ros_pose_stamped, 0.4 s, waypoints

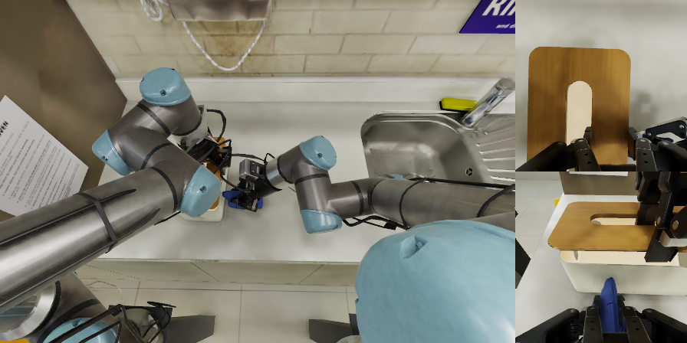R 370 76 56, -1 64 -76, 100 1 0, 23. L 414 132 123, 0 -12 -99, 3 -99 12, 47. Camera 80 -9 755, 47 3 -88, 3 -100 -2
right_pose: {position: {x: 0.3696, y: 0.0763, z: 0.0561}, orientation: {x: -0.660, y: -0.668, z: -0.241, w: 0.244}}
right_gripper: {position: 0.0227}
left_pose: {position: {x: 0.4142, y: 0.1323, z: 0.1233}, orientation: {x: 0.998, y: 0.016, z: -0.003, w: 0.061}}
left_gripper: {position: 0.0472}

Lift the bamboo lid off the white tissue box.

right_pose: {position: {x: 0.3699, y: 0.0764, z: 0.0563}, orientation: {x: -0.659, y: -0.669, z: -0.241, w: 0.244}}
right_gripper: {position: 0.0002}
left_pose: {position: {x: 0.4155, y: 0.1313, z: 0.1258}, orientation: {x: 0.998, y: 0.015, z: 0.000, w: 0.063}}
left_gripper: {position: 0.0071}
